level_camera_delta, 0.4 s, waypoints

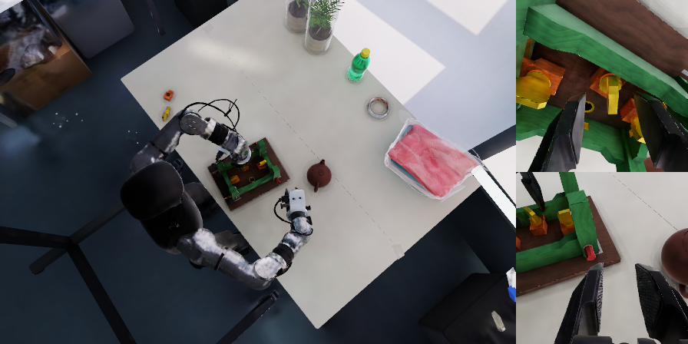R 105 1157 243, -11 50 86, 99 0 12, 27. L -56 1202 353, 6 100 -3, 52 0 85, 41. Camera 1257, -1 97 26, 100 1 0

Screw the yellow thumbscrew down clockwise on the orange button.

R500500500500500501501 L500488500500445499501
